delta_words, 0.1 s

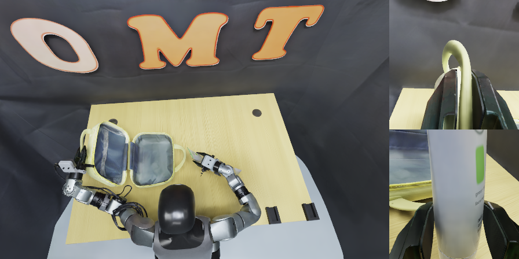R 18 999 426, -83 24 50, 43 -31 85, 37. L -467 851 404, 7 -18 98, 99 -9 -9, 9. Camera 1156, 1 86 51, 100 -1 0

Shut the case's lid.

R right 0 tipaway 0 close 13 L left 5 up 1 near 1 cw 1 tipright 1 close 5
